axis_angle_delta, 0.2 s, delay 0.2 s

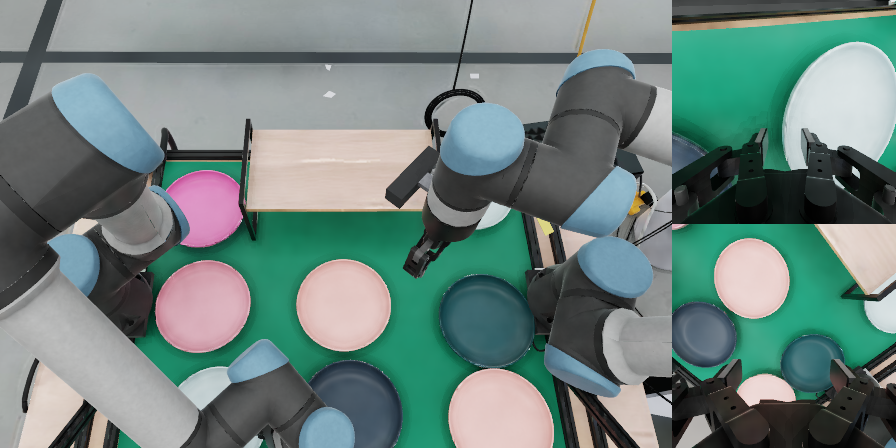R -3 -142 324, -3 -2 -100, 74 -67 -1, 85. L -245 137 48, 8 40 -91, 17 90 41, 34. Camera -288 18 1018, 43 -1 -90, -1 -100 1

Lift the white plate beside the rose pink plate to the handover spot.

right position: 0.0 0.0 0.0
left position: 0.1 0.5 -1.0; rotation: 0.02 1.00 0.02 0.2
